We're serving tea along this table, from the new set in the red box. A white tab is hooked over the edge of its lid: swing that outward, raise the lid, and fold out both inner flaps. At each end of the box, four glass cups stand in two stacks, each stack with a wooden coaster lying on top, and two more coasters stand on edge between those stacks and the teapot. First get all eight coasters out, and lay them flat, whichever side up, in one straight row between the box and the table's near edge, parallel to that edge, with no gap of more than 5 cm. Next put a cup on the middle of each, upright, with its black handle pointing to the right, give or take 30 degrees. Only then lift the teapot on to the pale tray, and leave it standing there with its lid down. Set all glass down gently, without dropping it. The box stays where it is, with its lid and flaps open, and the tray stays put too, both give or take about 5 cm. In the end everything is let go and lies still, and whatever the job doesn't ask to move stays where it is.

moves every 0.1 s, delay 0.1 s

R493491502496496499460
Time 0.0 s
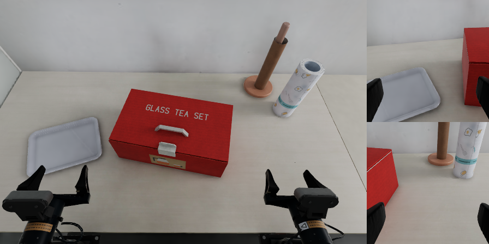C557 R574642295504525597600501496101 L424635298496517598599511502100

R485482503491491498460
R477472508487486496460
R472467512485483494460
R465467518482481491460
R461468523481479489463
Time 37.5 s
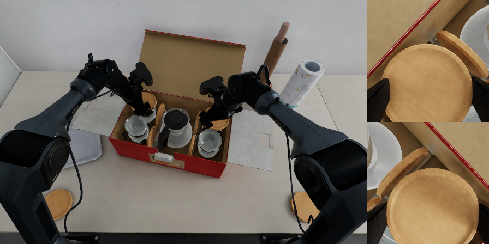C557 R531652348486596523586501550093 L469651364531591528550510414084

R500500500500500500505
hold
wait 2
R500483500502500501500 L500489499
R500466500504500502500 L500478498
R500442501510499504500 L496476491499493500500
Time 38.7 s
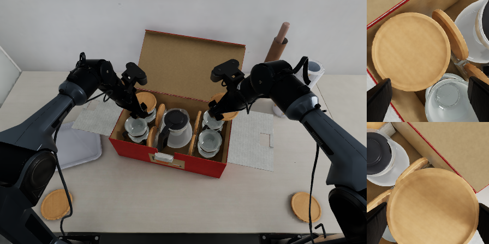C557 R535629341479591537585498552093 L464645353522594526571503429081

R546499432495499498500 L471494449499461503500
R545499431494499498500 L469494447502463503500
R545499431500501498500 L469494446505466503500
R544499431505502498500 L468495446506468503500
R544500432514504496500 L469499447507469503500
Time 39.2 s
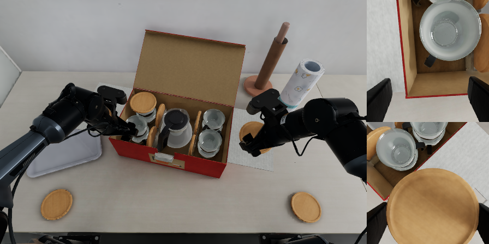C557 R554628313482592534586498551093 L451645328502596527596506474081

R544500433519505494500 L469502447507469503500
R542512438519506489500 L470513448507471503500
R539524442516507484500 L470522449507472504500
R525547458498502490500 L472534454507475503500
R517565473481498498500 L475540459507477503500
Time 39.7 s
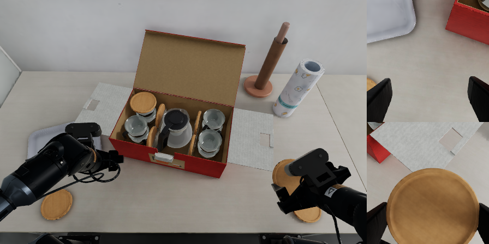C557 R571633286497582556588476540093 L439651304484594530598512515081

R506575485472493507500 L478544464508479502500
R498577492470491514500 L481545467509480501500
R497574498482494511500 L484543473508482500500
R500571502494498505500 L487540477508485499500
R501559504 L494535489506491498500
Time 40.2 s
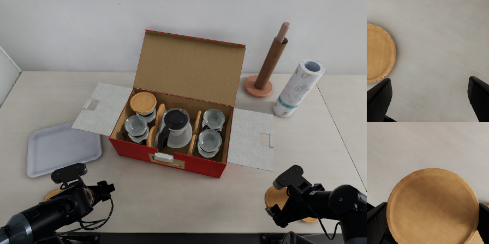C557 R573661280485596525586500551093 L429668288470591528589517542081

R502548504 L499532497505496498500
R502531505 L503523503503500498500
R502521504 L504516504502501499500
R501510502 L504508503
R499505500 L502504502
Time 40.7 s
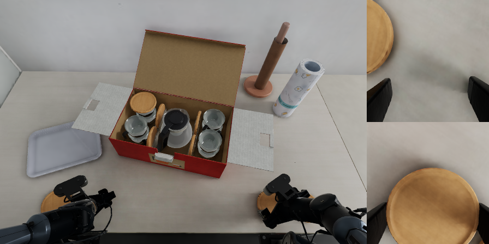C557 R574681282486595527586499550093 L427680284468590530585513550081

R498502499 L501502502
R498501499 L501501501
R498501499
R498501499
hold
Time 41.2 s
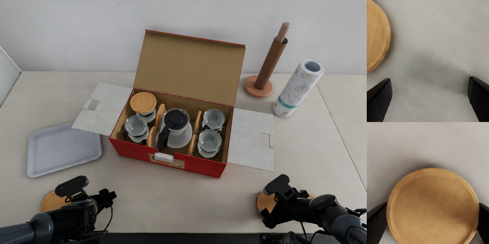C557 R574681281485595527586499551093 L427681285468590530585513550081

hold
hold
hold
L501487502500501500519
L502474504500502500519
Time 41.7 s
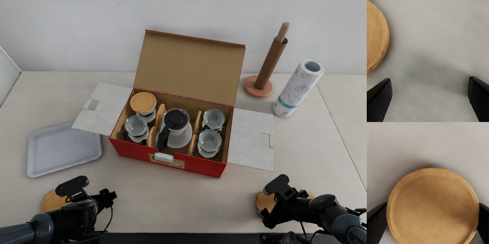C557 R574682281485595527586500551093 L428681285469590531586513549085

L506456516500509500510
L510444524500513501500
L513437531499518501500
L514435534499520501500
L517438538498523500500
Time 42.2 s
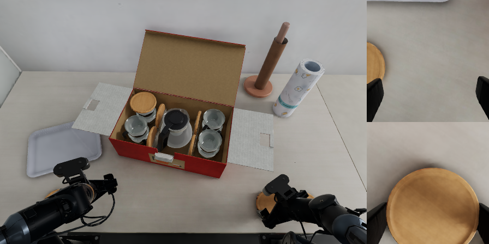C557 R574682281485595527586500551093 L433662294475590537593512535099

L520442543497526500500
L525458551494530499500
L528472558492533499500
L531485562490535498500
L535491567491537497500
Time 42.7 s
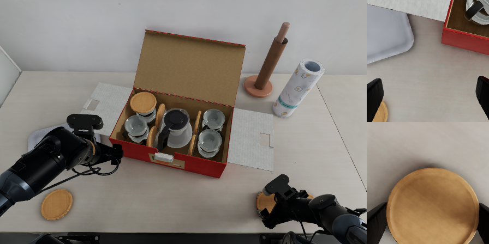C557 R574682281485595527586500551093 L442645314489593535599513497099

L536492570494539496500
L536492570497540495500
L534491565502542495500
L532489562506544495500
L528488554509541494500
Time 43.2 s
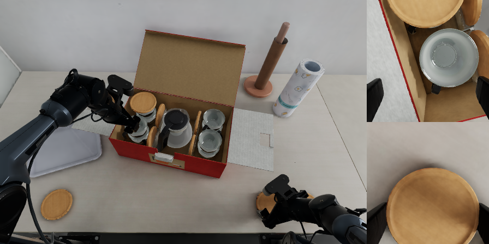C557 R574682281485595527586500551093 L455644341508596528586507449099

L525488549510537494500
L519489536508528495500
L514490526507521496500
L508491513504512497500
L504491506502506497500
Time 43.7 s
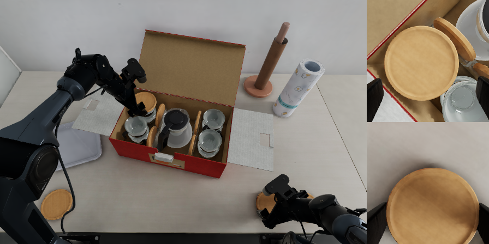C557 R573682281485595527586500551093 L465644360529592527552509415099

L502491502501502498500
L501491501
L500491502
L500491502
L500493501
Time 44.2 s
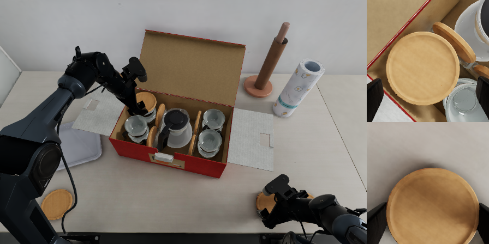C557 R573682281485595527586500551093 L466643361530591527549509413099

L500495500
L501497500
L500497500
L500498500
hold
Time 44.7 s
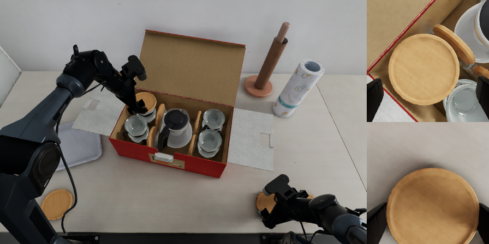C557 R573682281485595527586500551093 L466642361531591527549509413099

hold
L500501503
L501504505
L501506507
L501510509
L502514509
L503515509
L505516510
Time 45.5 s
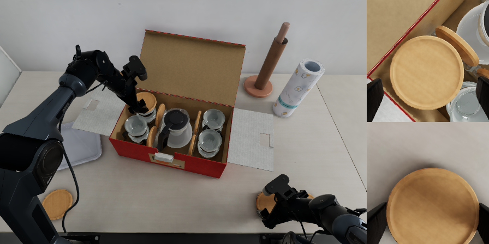C557 R573682281485595527586500551093 L466644363531591527549508413099

L506517510
L507517509
L507518508
L507514505
L506511503
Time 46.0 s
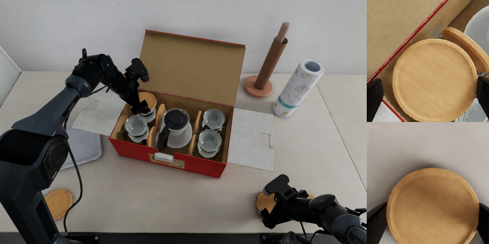C557 R573682281485595527586500551093 L467649366531591528550509414099

L505508501
L504507501
L504507501
L504507501
L503506501
L501505500
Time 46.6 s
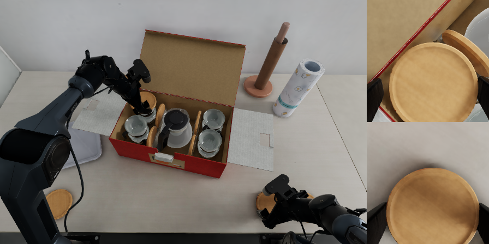C557 R573682281485595527586500551093 L468650366531591528550509414099

L500502500
hold
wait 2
L500499500501500500495
L500499500501500500495
L500499500500500500490
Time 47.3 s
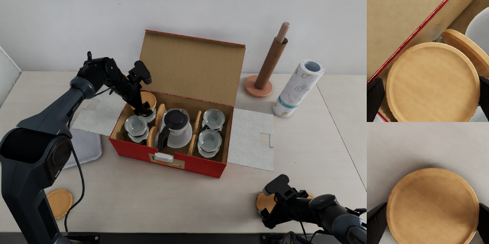C557 R573682281485595527586500551093 L468652366531591527550509414096

L500498500500500500490
L500498500501500500490
L499498500501500500495
L500498500500500500495
L500482500502500499495
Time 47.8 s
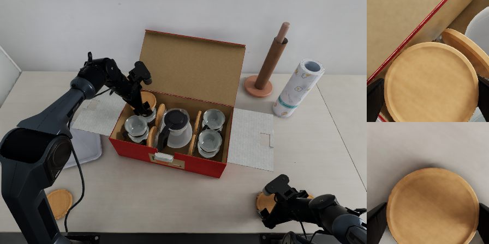C557 R573682281485595527586500551093 L468652366531591527550509414093

L500465500503500499505
L495459491501492499500
L490460482499482499500
L483480468493469500500
L478499457488460501500
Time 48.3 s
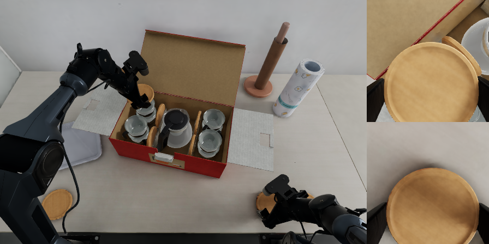C557 R573682281485595527586500551093 L467639364529590533559510420093

L472510445489457501500
L467511439493457501500
L464506435500462500500
L463503434505467500500
L464501434507470500500
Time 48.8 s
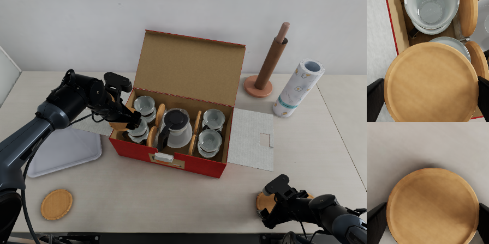C557 R573682281485595527586500551093 L455641338509594533593505463093

L464501434508472500500
L464504434507472500500
L464508434507472501500
L465523438505471502500
L465538441502469502500
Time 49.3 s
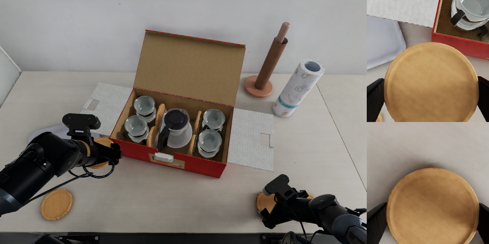C557 R573682281485595527586500551093 L441642309494590543600507501093

L469553450499470503500
L472562458498471503500
L476563465498473503500
L480562470498475503500
L488553482499483502500
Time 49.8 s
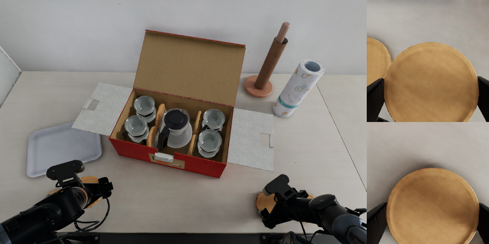C557 R573682281485595527586500551093 L431662290476590537593510536093

L493546491500490501500
L497532498501496501500
L499523500
L497512501
L496506500
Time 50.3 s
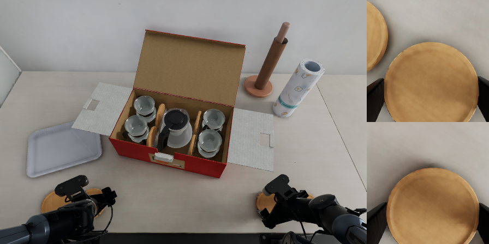C557 R573682281485595527586500551093 L428680285470590532586511550093

L495502499
L494502498
L494502498
L494502498
L496501499
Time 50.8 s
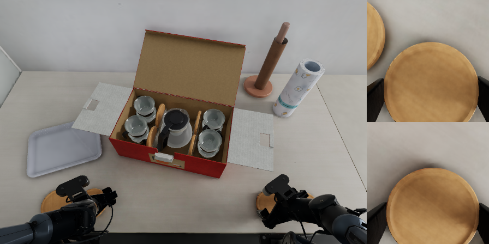C557 R573682281485595527586500551093 L428681285470590532586511550093

L497500499
L498500500
hold
hold
hold
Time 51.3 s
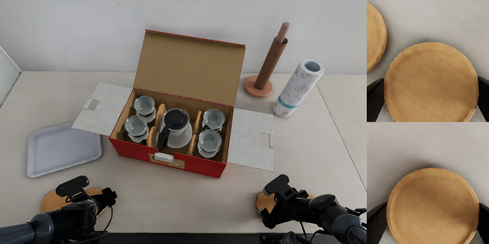C557 R573682281485595527586500551093 L428681285470590532586512549093

hold
R500500500500500500514 L499500499500500500514
R500500500500500500507 L499500499500500500507
R500500500500500500505 L499500499500500500505
hold
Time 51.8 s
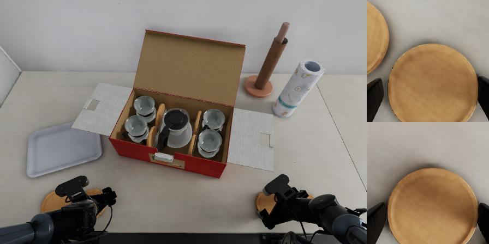C557 R573682281485595527586500551099 L427681285469589532586512550099

hold
hold
R500484500 L501490500
R500467500 L501480500
R497448501497502501500 L503467503499502500500
R495436501494504501500 L507458507498503500500
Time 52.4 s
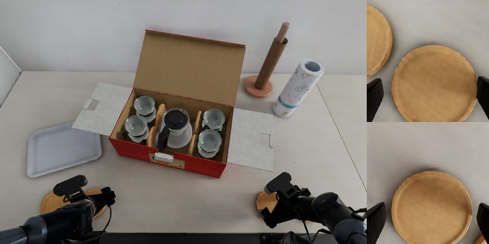C557 R573676282485595528586499551099 L427678285469589532587512548099

R492429504495509501460 L512449511496505500460
R490425506496512500460 L514444513496507499460
R480431516501514502460 L516441514499510495460
R472438525504515503460 L517440514502513492460
R462457538499514503466 L521444520504515491465
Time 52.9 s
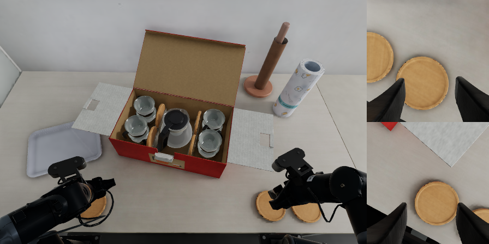C557 R569650286485596525590503544053 L432660290472591532590513541053

R455473547492513502482 L526448525505515492482
R451487552493512501495 L534460533503514495495
R449494555499512500500 L539470538499512498500
R448495557504512499500 L542482542497510501500
R447493561507512500500 L544489544496509501500
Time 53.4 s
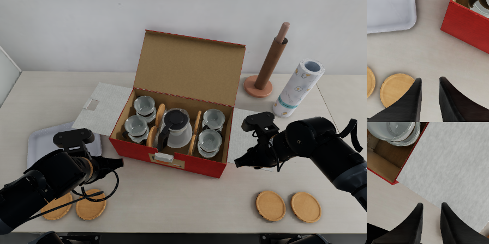C557 R550640304486597520595508529018 L443641300487591539597505523018

R447493561508512500500 L545495545497511499500
R447493561508512501500 L546496546499514495500
R448497560508516500500 L546501546498520493500
R449501560508519499500 L547504546497523493500
R459510549509526497500 L541507539495524494500
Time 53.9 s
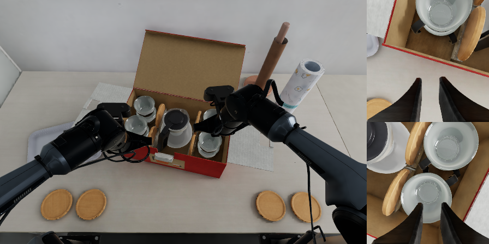C557 R527640328491596527599505515018 L460642317491594533600508505018

R470517538508530496500 L534508532494523496500
R484516524507528496500 L524505524495518496500
R492512516505523496500 L518502519497513497500
R499502510504514498500 L511498512499507497500
R502496506503507499500 L507495507500503498500
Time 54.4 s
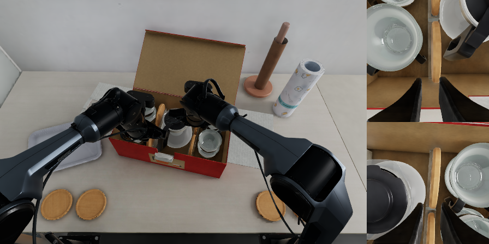C557 R513650343508593535598499479018 L472648329503597523597503474018

R503493504503503499500 L504494505
R503492503502502499500 L503493504
R502492503 L503494504502500497500
R502493503 L503494504502500497500
R502495502 L503494504
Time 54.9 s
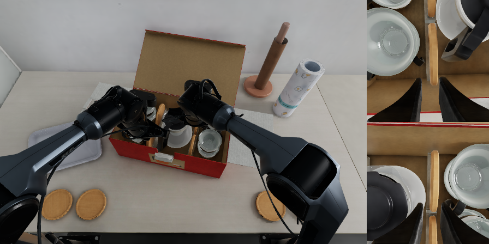C557 R514649343510593536597499476018 L473648329503598522596503473018

R501497501 L502494504
R501498501 L502496503
L501497502
L501498501
L501498501
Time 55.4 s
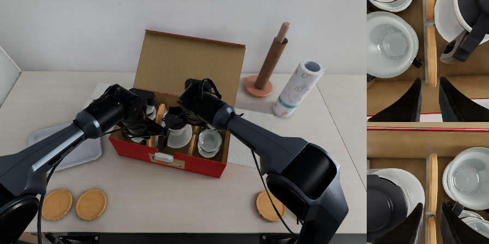C557 R514649344511592537597498475018 L473647330505597522596502473018

hold
hold
hold
R502505502 L501505501
R503510505 L503509503
R504514506 L504514504
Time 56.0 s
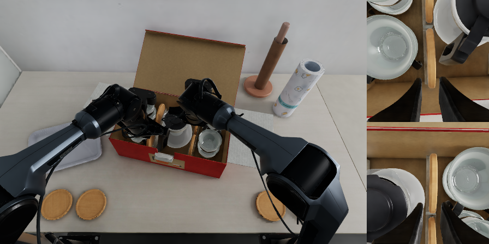C557 R514649344511592537597498475018 L474647330506597524596501473018

R505519508 L504520504
R504521508 L502524503
R503522508 L501526502497500502500
R502520508 L500525502
R502519508 L500524502
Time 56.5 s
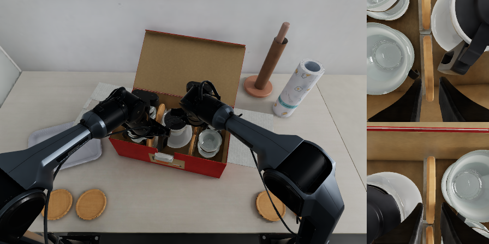C557 R515654346512592536597498475018 L476651333507597525596501472018

R502514506 L499518500
R502510504 L498513499
R501507502 L498509498
R501506502 L498508498
R501505501 L498508498
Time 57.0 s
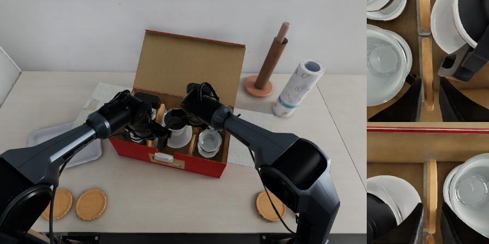C557 R516657348512592537597498475018 L476655333507597524596501472018

R501503500 L498507498
L499504499
hold
hold
hold
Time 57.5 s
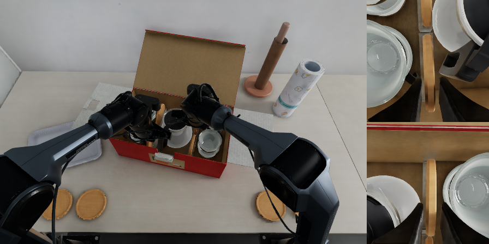C557 R516658348512592536597498475018 L476657333505597522596501472018

hold
R500500500501500500495 L500500500501500500495
R500500500501500500495 L500500500501500500495
R500500500500500500492 L499500500500500500492
R499499500500499501493 L499499500500500500493
R499498500500499501495 L500499500500500500495
R500499499500500500495 L500499500500500500495
